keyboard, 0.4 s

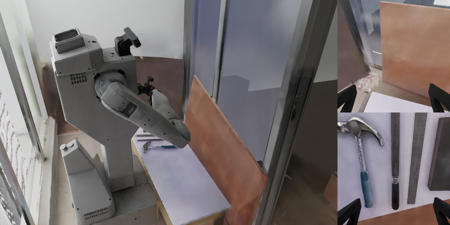R -85 1239 1694, 1 100 0, -4 0 100, 90. L -92 1170 2005, 76 36 54, 57 0 -82, 89. Camera 1402, 0 56 83, 100 0 0

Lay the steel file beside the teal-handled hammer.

esc
